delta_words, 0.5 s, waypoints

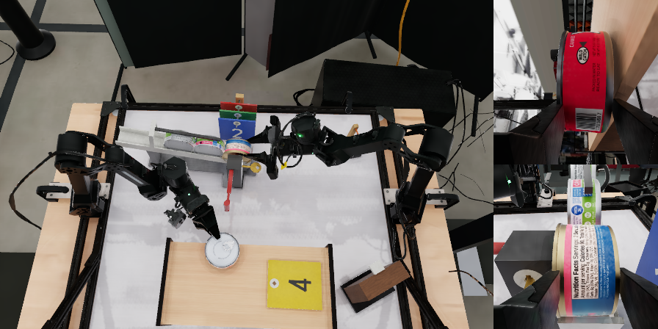R 19 922 453, -95 31 8, 8 1 100, 40. L -61 898 198, 58 1 -81, -1 100 1, 32. Camera 1066, 1 92 40, 100 -1 0

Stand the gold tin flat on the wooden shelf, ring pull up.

R right 1 up 18 tipaway 0 close 40 L up 23 away 3 tipaway 0 close 32
